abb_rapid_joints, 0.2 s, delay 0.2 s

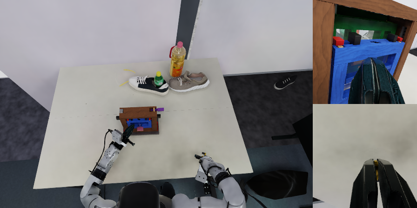R joints -73 -108 99 -21 -43 -25 33, 210 -304 50, 27 -15 -95, 41 91 -3, 4. L joints -28 41 -30 1 -56 -8 -11, 380 60 160, 78 -61 15, -63 -76 17, 0. Camera 36 -40 1035, 47 -3 -88, -5 -100 1
T_ROB_R: MoveAbsJ [-73.1,-108.2,99.2,-20.5,-42.8,-25.2,32.9], vmax, fine, tool0;
T_ROB_R: g_MoveTo 4.0;
T_ROB_L: MoveAbsJ [-28.0,41.1,-30.3,1.3,-55.7,-7.7,-11.2], vmax, fine, tool0;
T_ROB_L: g_MoveTo 0.0;

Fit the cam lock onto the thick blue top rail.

T_ROB_R: MoveAbsJ [-73.2,-108.0,98.7,-21.1,-42.5,-25.1,33.2], vmax, fine, tool0;
T_ROB_R: g_MoveTo 0.0;
